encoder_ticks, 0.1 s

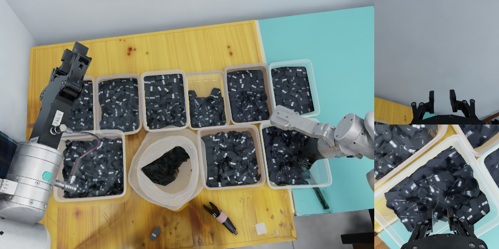R joints 30 60 -43 -85 5 45 61, 417 -356 48, 13 17 -98, 81 -58 0, 25. L joints -35 11 16 -128 -95 25 68, 512 76 518, 94 -35 -6, -18 -62 76, 26. Camera 241 -43 1020, 29 -4 -96, -15 -99 0
2390,2732,1559,1077,2109,2562,2740,25,1653,2174,2235,589,973,2334,2817,26

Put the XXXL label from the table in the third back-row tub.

2351,2773,1602,1027,2170,2553,2718,25,1606,2172,2231,606,987,2333,2836,27
